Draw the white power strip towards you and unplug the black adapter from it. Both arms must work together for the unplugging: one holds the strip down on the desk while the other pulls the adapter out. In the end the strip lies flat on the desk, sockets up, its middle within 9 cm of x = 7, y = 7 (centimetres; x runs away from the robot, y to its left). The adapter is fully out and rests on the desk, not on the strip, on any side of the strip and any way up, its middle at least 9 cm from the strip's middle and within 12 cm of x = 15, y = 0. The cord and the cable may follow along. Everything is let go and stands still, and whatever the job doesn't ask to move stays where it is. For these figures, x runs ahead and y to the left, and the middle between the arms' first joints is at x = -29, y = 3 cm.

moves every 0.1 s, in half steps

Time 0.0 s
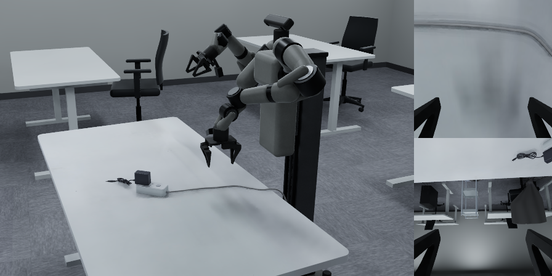C520 R482614763429565473534498406089e558625828 L512677660499600500595501532089e580590625

L485504501504492506500
R497494501 L468506499511484512500
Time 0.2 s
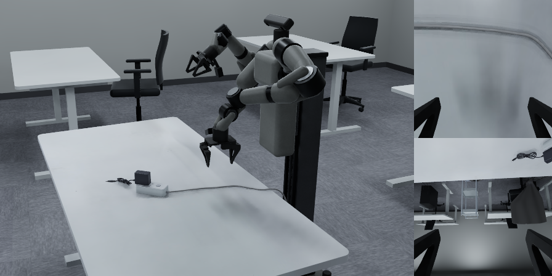C520 R482614763429565473534498406089e558625828 L511677660498600501594501533089e580590625

R497494501 L443512499519472519500
R500496500 L432518501526462524500e487538493
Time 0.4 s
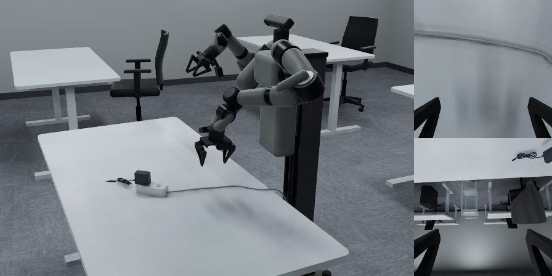C520 R482614763429565473534498406089e558625828 L503677661488599510589507545089e579594624

L420526499529456527500e485550495
R499496502 L413526501532454530500
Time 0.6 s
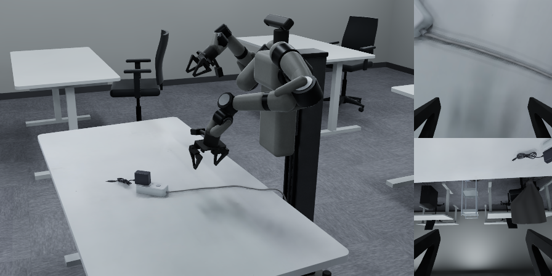C520 R482614763429565473534498406089e558625828 L495679662476595517580510560089e578599623

L403524504533454533500
L413530505534452529500
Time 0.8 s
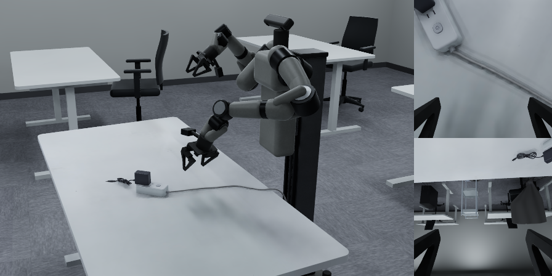C520 R482614763429565473534498406089e558625828 L485680662461589522568511573089e577607623

L413530507534452529500
L409526506534452531500
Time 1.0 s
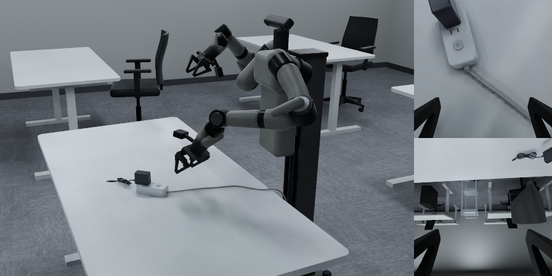C520 R482614763429565473534498406089e558625828 L475682663448581525553509584089e576616625

L420526504530458528500
L433524504527464525500
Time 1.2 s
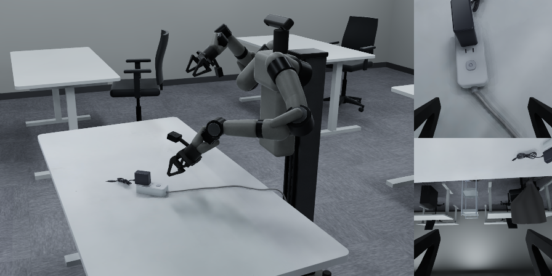C520 R482614763429565473534498406089e558625828 L468684664436573525541504591089e575625627

L453516500517474517500
L469510498511484510500
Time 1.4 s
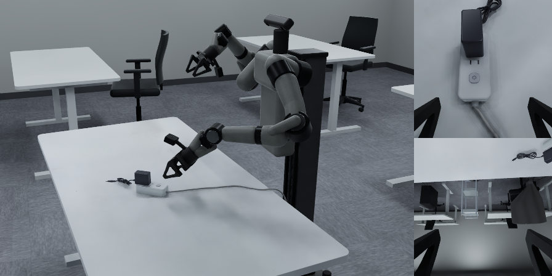C520 R482614763429565473534498406089e558625828 L464686665431568524534500594089e574630629

L483502494504492506500
L491502488
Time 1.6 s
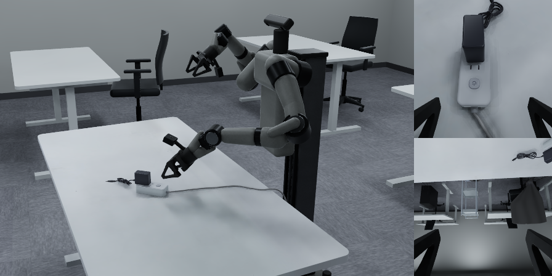C520 R482614763429565473534498406089e558625828 L462686665430567524532499595089e574631630

L497502490
L497502490
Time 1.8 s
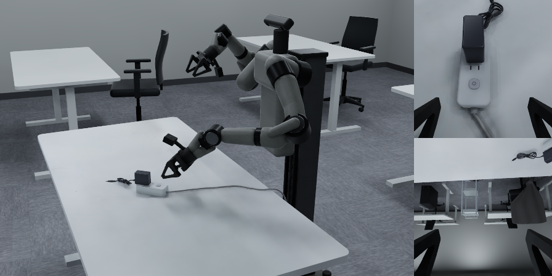C520 R482614763429565473534498406089e558625828 L462686665430567524532499595089e574631630

L498502489
L498502489
L497500490
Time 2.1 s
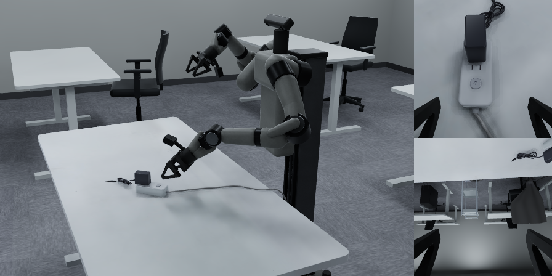C520 R482614763429565473534498406089e558625828 L462686664429567524531500595089e574631630

L498500493
hold
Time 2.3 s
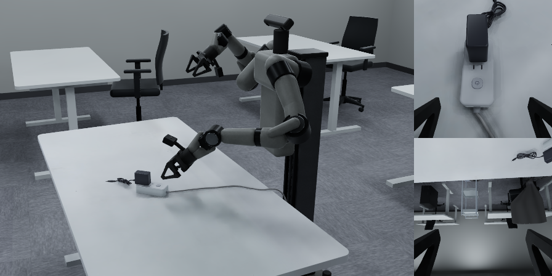C520 R482614763429565473534498406089e558625828 L462686664429567523531500595089e574631630

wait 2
L492508497
L484518497
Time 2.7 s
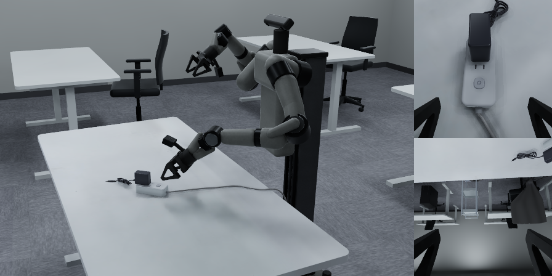C520 R482614763429565473534498406089e558625828 L461688663429567522530500595089e573632630

L473536499502502501500
L466550505
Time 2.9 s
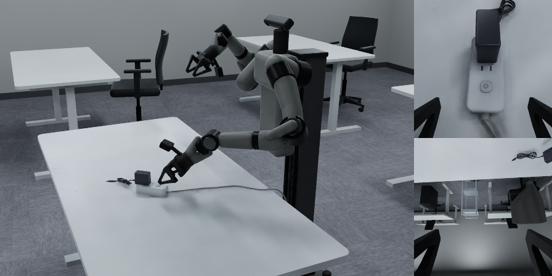C520 R482614763429565473534498406089e558625828 L458692661429567522529500596089e571634632

L469552510503504499493
L474546519503506499493
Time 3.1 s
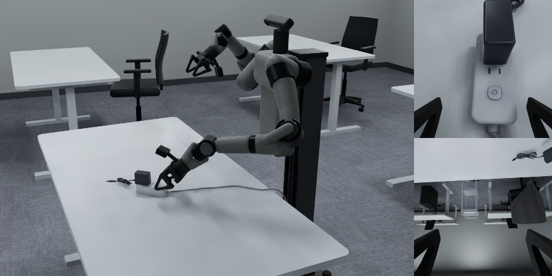C520 R482614763429565473534498406089e558625828 L456696660429567522529500596086e569636634

L481538523503506499492
L486532521
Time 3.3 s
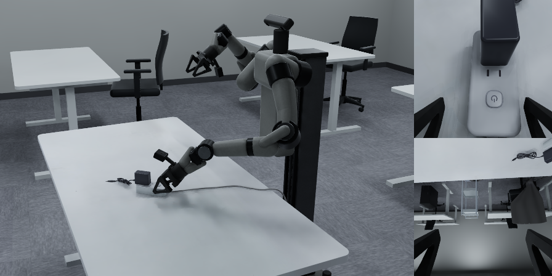C520 R482614763429565473534498406089e558625828 L453700662429567523530499595080e566639636

L490520516
L495516515
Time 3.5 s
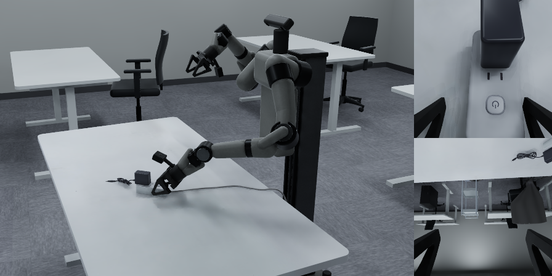C520 R482614763429565473534498406089e558625828 L452702662429567523530499595079e565640638

L497512514
L500512513
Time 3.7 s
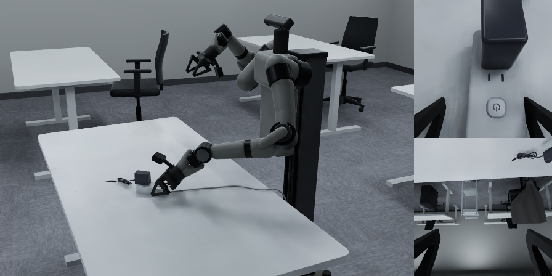C520 R482614763429565473534498406089e558625828 L452703662429567523530499595079e565640638

L502508513500502500460
L504506514500502500460
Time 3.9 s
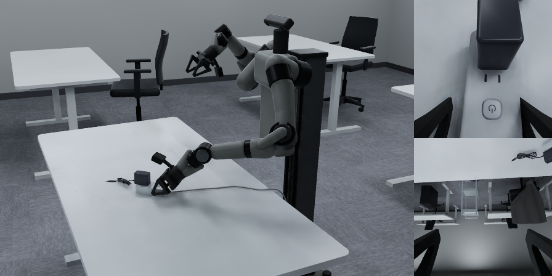C520 R482614763429565473534498406089e558625828 L451703663429567523530499595058e565641638

L502502511500504500460
L502502511500504500460
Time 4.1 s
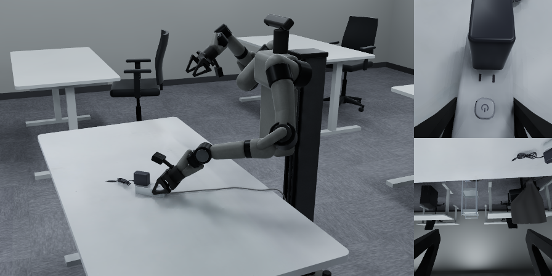C520 R482614763429565473534498406089e558625828 L451703663429566523530499595052e565641638

L503502510500504500460
L503502510501502498460
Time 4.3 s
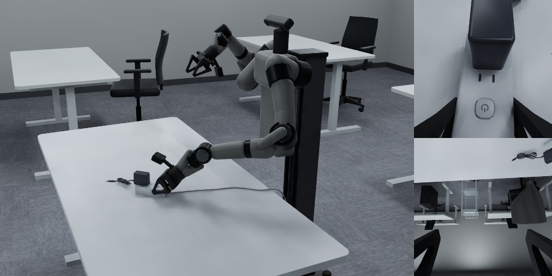C520 R482614763429565473534498406089e558625828 L451703663429566523531500595052e565641638

L504502508
L502502505
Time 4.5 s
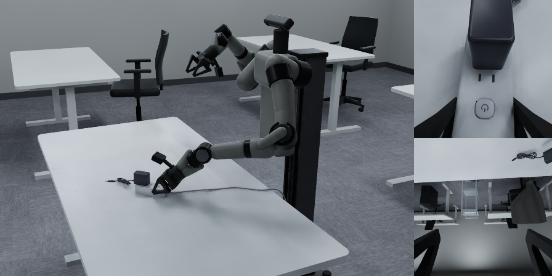C520 R482614763429565473534498406089e558625828 L451703663429566523531500595052e565640638

L501502504
hold
hold
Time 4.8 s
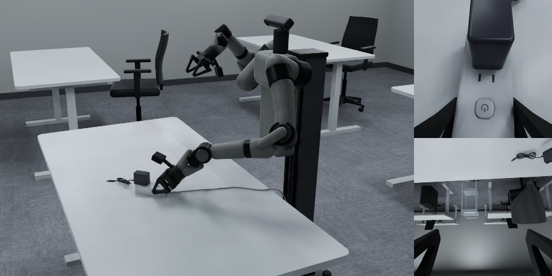C520 R482614763429565473534498406089e558625828 L451703664429566524531500595051e564641638

hold
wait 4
R498514489497506490500 L508500503500504500490
